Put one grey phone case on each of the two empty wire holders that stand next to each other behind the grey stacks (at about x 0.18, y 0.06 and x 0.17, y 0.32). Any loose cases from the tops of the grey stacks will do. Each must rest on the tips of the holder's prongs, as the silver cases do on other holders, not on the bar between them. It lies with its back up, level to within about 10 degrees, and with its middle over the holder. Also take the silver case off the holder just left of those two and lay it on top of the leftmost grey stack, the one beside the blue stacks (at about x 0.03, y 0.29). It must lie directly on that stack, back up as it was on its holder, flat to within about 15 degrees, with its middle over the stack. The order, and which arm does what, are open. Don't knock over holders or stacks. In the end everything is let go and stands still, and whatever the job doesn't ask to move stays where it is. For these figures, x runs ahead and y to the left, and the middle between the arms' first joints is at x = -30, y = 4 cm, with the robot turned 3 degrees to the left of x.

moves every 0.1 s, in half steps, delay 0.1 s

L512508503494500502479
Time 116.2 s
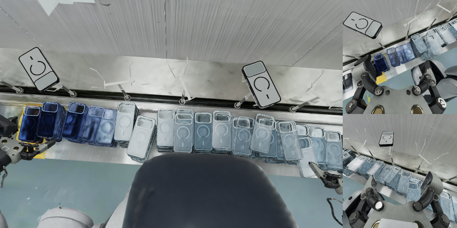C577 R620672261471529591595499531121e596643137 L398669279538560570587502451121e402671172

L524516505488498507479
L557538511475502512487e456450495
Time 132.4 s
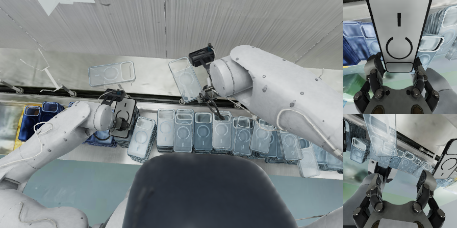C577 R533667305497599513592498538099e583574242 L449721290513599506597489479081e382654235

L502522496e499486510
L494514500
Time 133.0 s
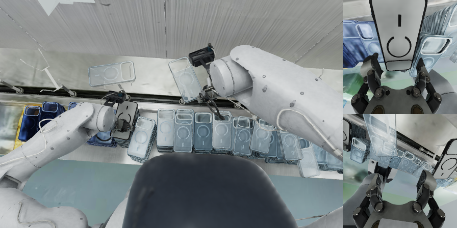C577 R533667305497599513592498538099e583574242 L449724290512599505597489479096e382653236

hold
hold
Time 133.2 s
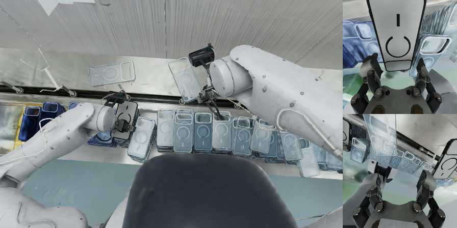C577 R533667305497599513592498538099e583574242 L450724289513599505597489478096e382652236

hold
hold
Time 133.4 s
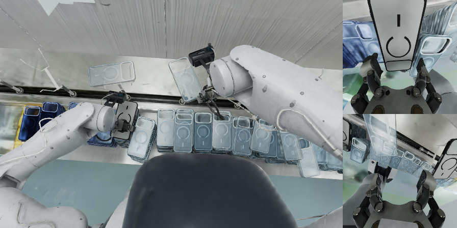C577 R533667305497599513592498538099e583574242 L449724289513599505597489478096e382652236

hold
L498486500
L498470500
L495458484506498500500
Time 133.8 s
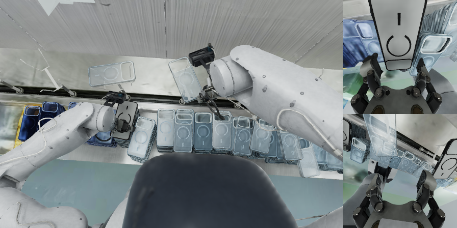C577 R533667305497599513592498538099e583574242 L449722289512599505597489478096e381651236

L490454467510498499500
L474440461502500500500
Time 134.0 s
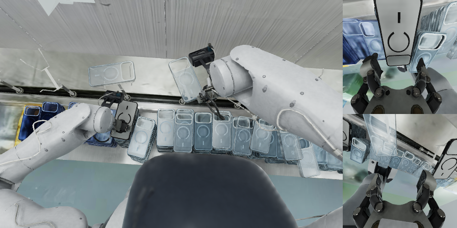C577 R533667305497599513592498538099e583574242 L448717286513599509597489479096e379647233

L460426472
L462436494498502500500
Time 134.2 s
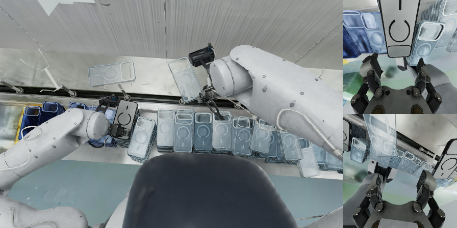C577 R533667305497599513592498538099e583574242 L444710283513599506597488479096e376641230

L472452504
L486476505
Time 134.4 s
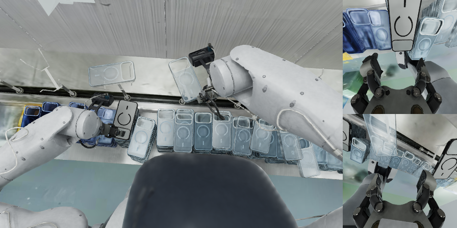C577 R533667305497599513592498538099e583574242 L442705282513599505597488478096e374637228

L496490504
hold
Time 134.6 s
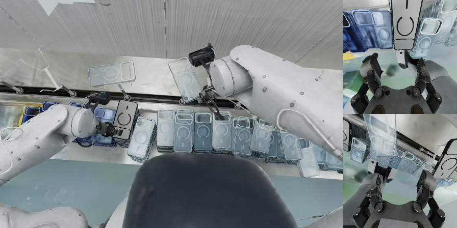C577 R533667305497599513592498538099e583574242 L441704283513599506597489479096e374636228

hold
hold
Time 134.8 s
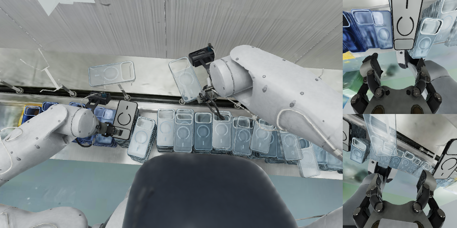C577 R533667305497599513592498538099e583574242 L441704283513599506597489479096e374636228

hold
hold
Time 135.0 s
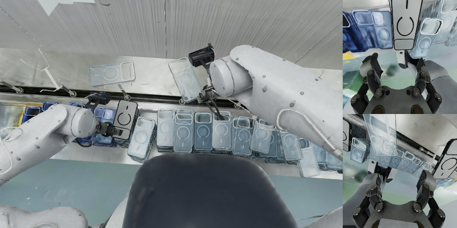C577 R533667305497599513592498538099e583574242 L441704283513599506597489479096e374636228

hold
hold
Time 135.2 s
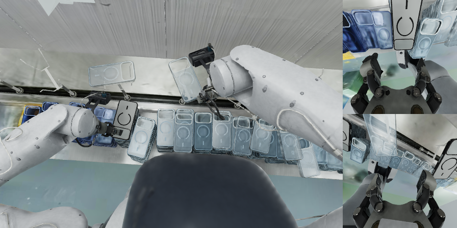C577 R533667305497599513592498538099e583574242 L441704283513599506597489478096e374636228

hold
hold
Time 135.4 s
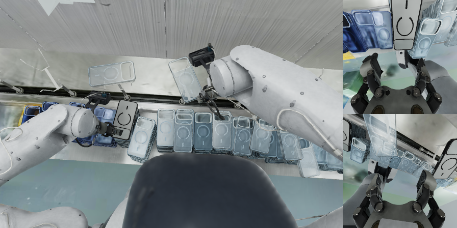C577 R533667305497599513592498538099e583574242 L441704283513599506597489478096e374636228

hold
hold
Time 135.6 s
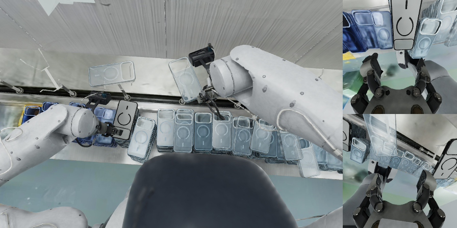C577 R533667305497599513592498538099e583574242 L441704283513599506597489478096e374636228

hold
hold
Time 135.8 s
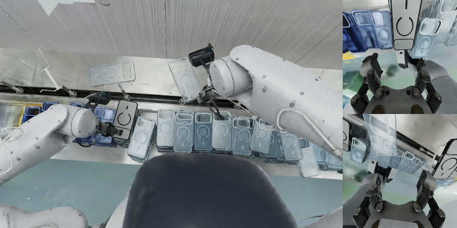C577 R533667305497599513592498538099e583574242 L441704283513599506597489478096e374636228

done
